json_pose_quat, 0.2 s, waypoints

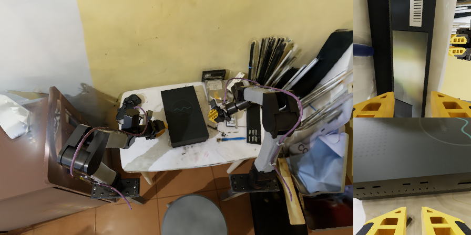R 310 -146 71, -13 83 -55, 99 11 -7, 10. L 258 89 73, 27 -86 -44, 12 -42 90, 31. Camera -141 40 915, 48 -1 -88, -4 -100 0
{"right": {"position": [0.310, -0.146, 0.071], "rotation": [0.373, -0.598, -0.645, -0.295], "gripper": 0.010}, "left": {"position": [0.258, 0.089, 0.073], "rotation": [0.524, 0.838, 0.125, 0.085], "gripper": 0.031}}

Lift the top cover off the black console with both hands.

{"right": {"position": [0.314, -0.136, 0.068], "rotation": [0.354, -0.597, -0.646, -0.317]}, "left": {"position": [0.278, 0.081, 0.085], "rotation": [0.536, 0.828, 0.124, 0.113]}}
